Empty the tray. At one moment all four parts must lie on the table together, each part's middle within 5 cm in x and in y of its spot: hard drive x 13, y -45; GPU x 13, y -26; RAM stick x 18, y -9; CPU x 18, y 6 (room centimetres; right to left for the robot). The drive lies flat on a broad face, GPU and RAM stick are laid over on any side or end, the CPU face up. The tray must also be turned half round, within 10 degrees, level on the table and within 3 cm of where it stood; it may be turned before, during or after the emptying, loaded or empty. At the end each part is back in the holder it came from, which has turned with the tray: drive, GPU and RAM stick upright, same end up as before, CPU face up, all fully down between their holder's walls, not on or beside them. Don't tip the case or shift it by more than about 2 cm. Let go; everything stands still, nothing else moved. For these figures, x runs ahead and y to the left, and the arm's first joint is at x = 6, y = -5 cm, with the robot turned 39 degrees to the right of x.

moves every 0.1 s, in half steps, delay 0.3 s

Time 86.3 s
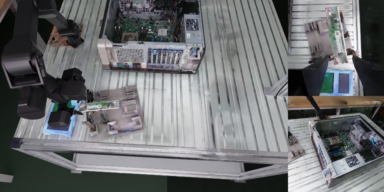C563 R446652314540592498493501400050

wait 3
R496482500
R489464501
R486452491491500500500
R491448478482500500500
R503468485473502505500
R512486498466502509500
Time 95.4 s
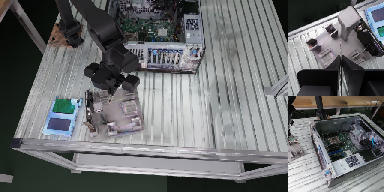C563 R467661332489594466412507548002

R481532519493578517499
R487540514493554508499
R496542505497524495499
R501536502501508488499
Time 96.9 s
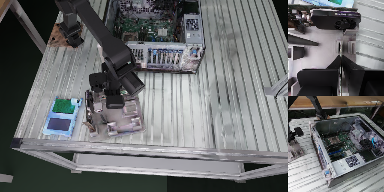C563 R461675338467594493478500598002

R501510502
R500506500
R497506499
R495506498500502500499
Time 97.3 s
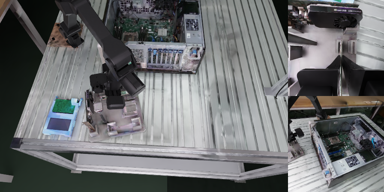C563 R462677339467594493478500598002

R496506500
R498506501499502507499
R501506502498500513499
R504508503497500511499
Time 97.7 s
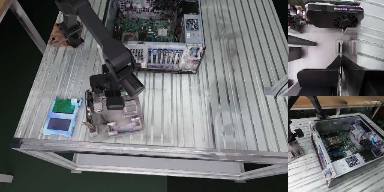C563 R461678338467594493479500598002

R504506503498500505499
R503508501
R501510502
R501512502
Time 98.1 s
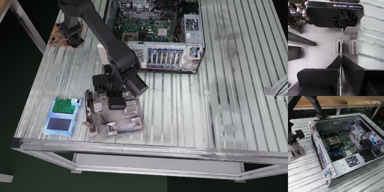C563 R462679338461592491479501598002

R499510503
R499508503
R501508502
R501512502
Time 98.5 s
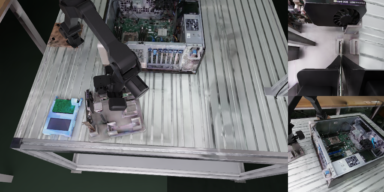C563 R462681338461592491479501598002

R498512501
R501508502
R501508502
R500508500
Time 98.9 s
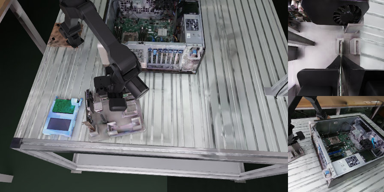C563 R462683339461592491479501598002

R500510500
R501510502
R498508501
R500500500
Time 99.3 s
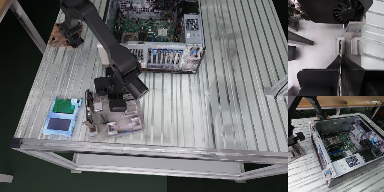C563 R462684339461592491479501598002

hold
hold
hold
R499502498499500498523
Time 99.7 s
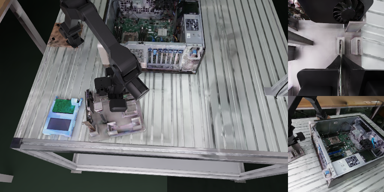C563 R462684339461592491479501598002

R500502500499500498523
R498504501500500500519
hold
hold
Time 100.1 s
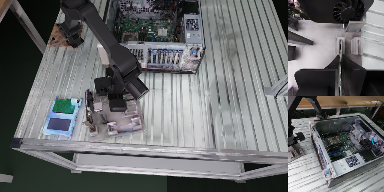C563 R462684338461592491479501598016

hold
hold
hold
hold
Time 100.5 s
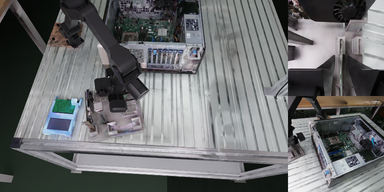C563 R462685338461592491479501598023

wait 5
R505482502
R508464503
R513446507504492498500
R511438512507486496500
R500426530521454489500
R488418545534426482500
R479414559533408480500
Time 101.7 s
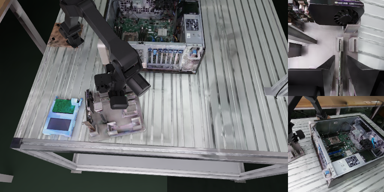C563 R463677339462592491476500597023

R475414563526404477500
R477414571513400477505
R477416580504398478505
R478426586493398483507
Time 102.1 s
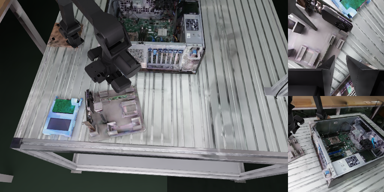C563 R460660349477597494431488572023

R477436589488398486505
R477454589484398495508
R479468584483398502500
R479482579482398509506
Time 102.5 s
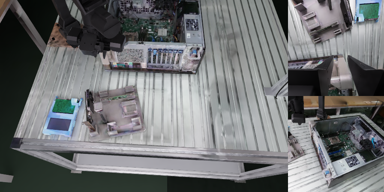C563 R455643365497599487400498509030

R477486573481398510500
R480494569480400513506
R481498567480400513500
R484500563480400513505
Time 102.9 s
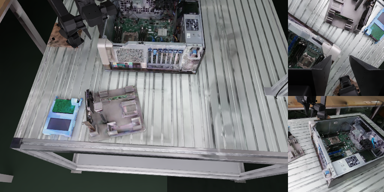C563 R450637381509597478419494441038

R484502560479398511500
R486506559478398509505
R486506559477400508500
R488508558477400508506
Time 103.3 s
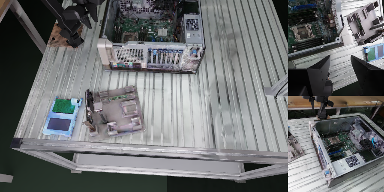C563 R447636394518595474478478405043

R487508557478400505500
R488510554480398504505
R488512554480398504500
R488512554479398502505
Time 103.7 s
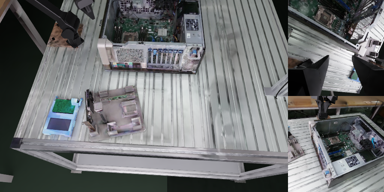C563 R444637405531592477545464418049

R488514554477398503500
R486514550475400504505
R488516549474400507500
R489518549473400510506
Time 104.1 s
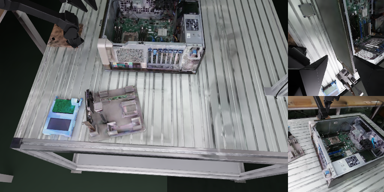C563 R442639416542590490587457474054

R489520549470400511500
R490524550466402513500
R493526551465406514500
R495536555461408516500
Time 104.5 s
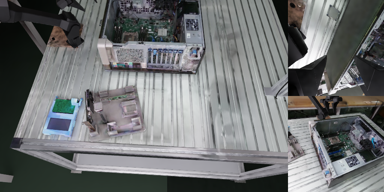C563 R440642426540591503582462544060

R494544557457406518500
R493568567460420510500
R494588574467434502500
R496600565488468490500
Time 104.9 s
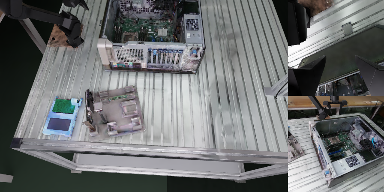C563 R439648438528596501537488592061

R499600553506496481500
R505582531512506485500
R511564512510506493500
R515546503
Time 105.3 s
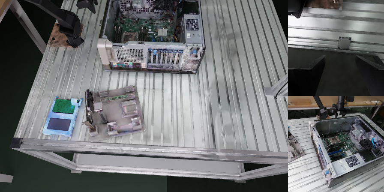C563 R438666451530595494501506600061

R512538501
R507520501
R502508499
hold
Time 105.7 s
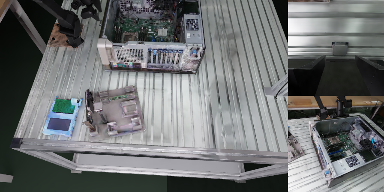C563 R440679454535594498506500600061

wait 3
R503502501
R504506503
R504508500
R503508501
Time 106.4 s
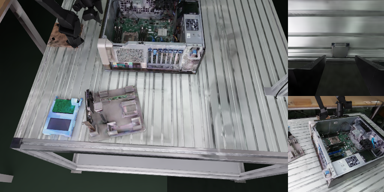C563 R440680454535594498506500600061

R502508499
R504508500
R504508500
R503506501
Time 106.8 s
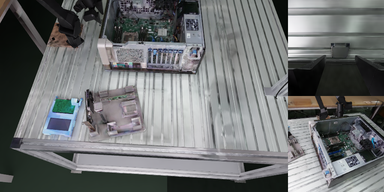C563 R441682454535594498506500600061

R502508499
R503508501
R503510501500498500500
R503508501
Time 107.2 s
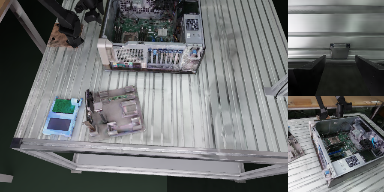C563 R442683454535594498506500600061

R502506499
R502506499
R502508499
R503508501
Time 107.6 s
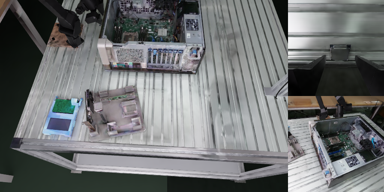C563 R442685454535594498505500600061

R504510500
R503508501
R500506500
R500506500
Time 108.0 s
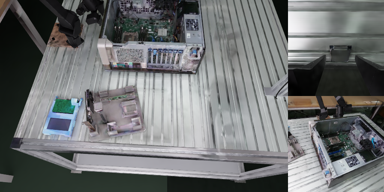C563 R443686454535594498505500600061

R500508500
R500510500
R500510500
R500500500
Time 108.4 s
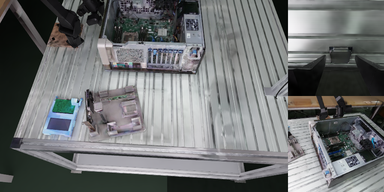C563 R443688454535594498505500600061

R500500500
R501500502
R500498500
R497496499
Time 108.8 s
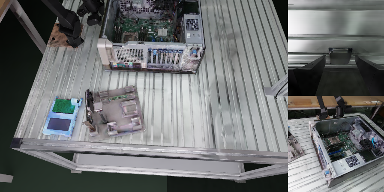C563 R443688455535594499505500600061

hold
hold
hold
R500498500502500499495
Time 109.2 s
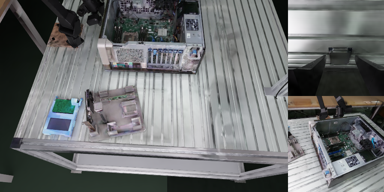C563 R443688455535594498504500600061

R500500500502500499495
R499502498500500500492
R502500499500500500492
R502500499500500500492
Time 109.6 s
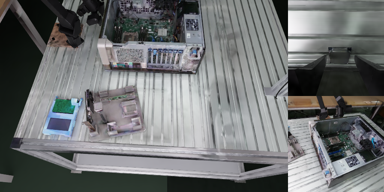C563 R443688455535594499504500600055

R500500500500500500492
R498500501500500500492
R501500502500500500492
R502500499500500500495
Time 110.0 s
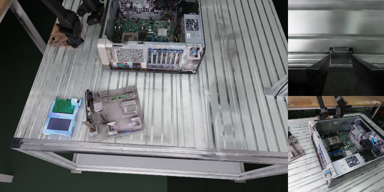C563 R443688454535594499505500600042

R500500500500500500495
R497500499500500500506
hold
hold
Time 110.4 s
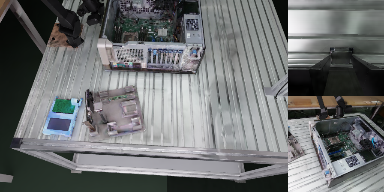C563 R443688455535594499505500600040

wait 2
R500482500
R500466500
R495452498493494508500
R486446494483486516500
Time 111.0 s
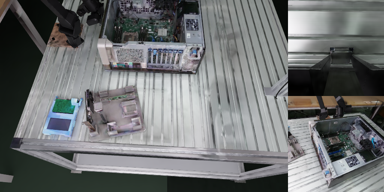C563 R443687455535594499504499600040

R477436487478480527500
R470430477472476537500
R476418454485486540500
R480408436498500535500
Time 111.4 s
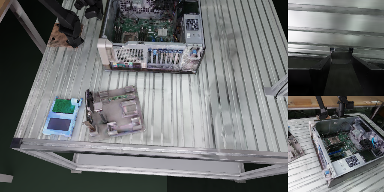C563 R441678454528596494499507600040

R489420420516524514500
R495438414527540495500
R499460417528556481500
R497472422524560474500
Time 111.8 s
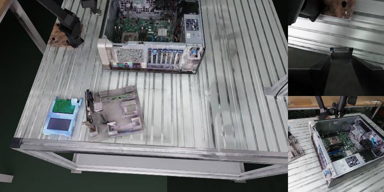C563 R437662444506599488491512599040

R497480429515566469500
R497484429509568470500
R498482431503574476500
R497478429499578480500
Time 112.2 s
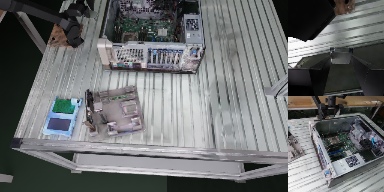C563 R437653427518598502530493595040

R496472428497582486500
R497468422495584491500
R497464413496588497500
R500462405500590500500
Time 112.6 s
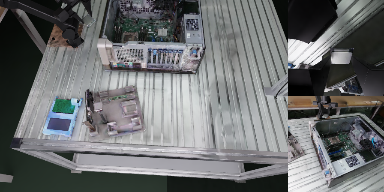C563 R436648412533594490571482568040

R507464392502588499500
R513468383505586497500
R528480377505570493500
R539492377505554488500
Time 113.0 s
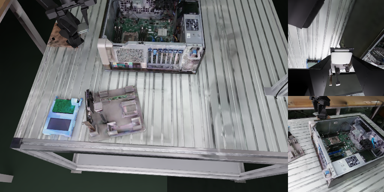C563 R436641394523593471597481514040

R555508385502530487500
R562516390501516488500
R572534401500496496500
R576546408498484501500
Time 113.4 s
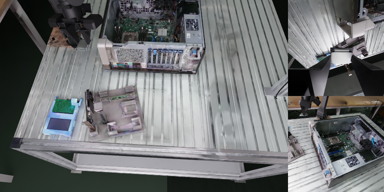C563 R442639369512594468593478470040

R577560419496470509500
R581566426491462514500
R580572433486456521500
R581574435483454523500
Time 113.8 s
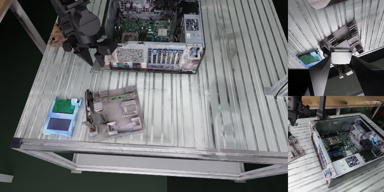C563 R456647350515594468593476473040

R578576438478456523500
R575578440475460522500
R552570457481474515500
R532562470489486508500
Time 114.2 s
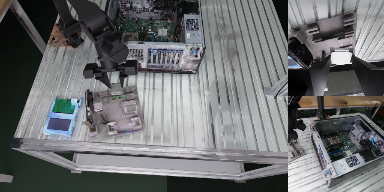C563 R473663337512592464599488504040

R513550482496494505500
R505542488
R503522494
R498508496
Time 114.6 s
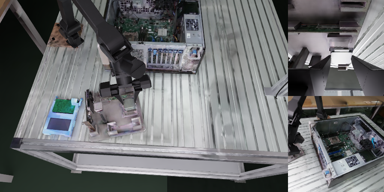C563 R482677329511589456598499521040

hold
hold
hold
R499502503499502498500
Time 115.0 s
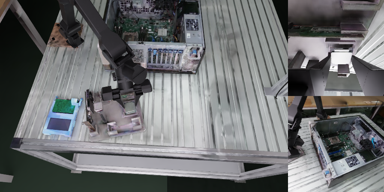C563 R482681328510589456598500522040

R497504504
R496506505
R498504501
R500506500
R500508500
R498510501
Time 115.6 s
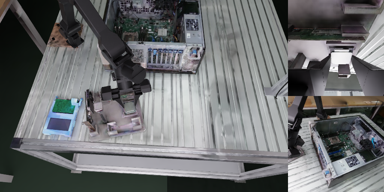C563 R482682329510589455598499522040

R500510500
R500510500
R500508500
R498510501
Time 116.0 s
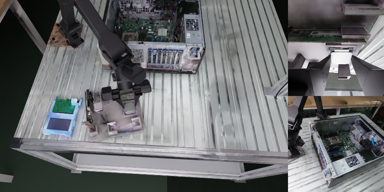C563 R482683329511589455598499522040

R498506501
R500500500
R500500500
hold
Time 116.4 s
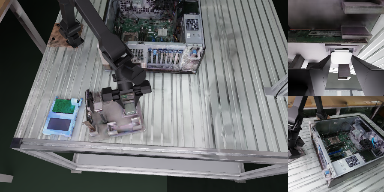C563 R482683328511588454598499522040

hold
hold
hold
hold
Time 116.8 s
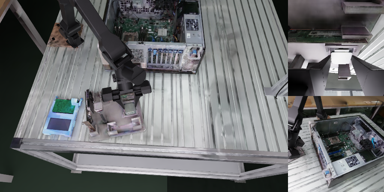C563 R482683328511589455598499521040

R498500501500502500500
R496500505
R497500508
R499500507
R498500505
R499500507
R499500507
R500502504505500502500
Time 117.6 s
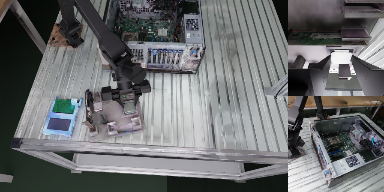C563 R482683329510588455598499521040

R499504503513500502500
R502500499515500503500
R500502500515500503500
R499500498508500503500
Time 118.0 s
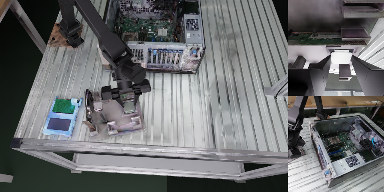C563 R481683330510589456598500521040

hold
hold
hold
R500500500500500500518
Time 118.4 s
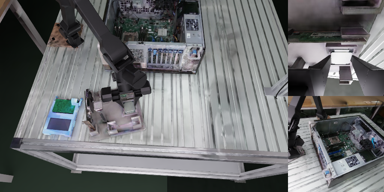C563 R481684330508593464598499520040

R500500500500500500518
R502500499500500500512
hold
hold
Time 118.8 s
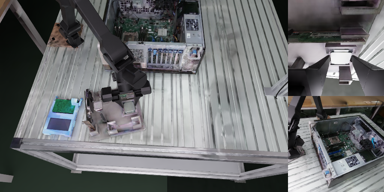C563 R482684330508593464598499521054

hold
hold
hold
hold
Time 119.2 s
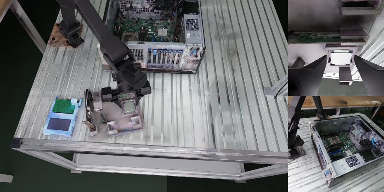C563 R482684330508593464598500521057

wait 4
R498480505
R498462513
R495444516499504498500
R492438515500510496500
R485438506502544483500
R477440499506574472500
R472446490506594465500
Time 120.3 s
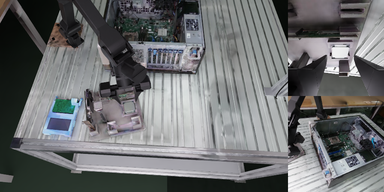C563 R481676332508593464598499519057

R471450488506596465500
R473454487504596461500
R473454487504596461500
R474456489504596461500
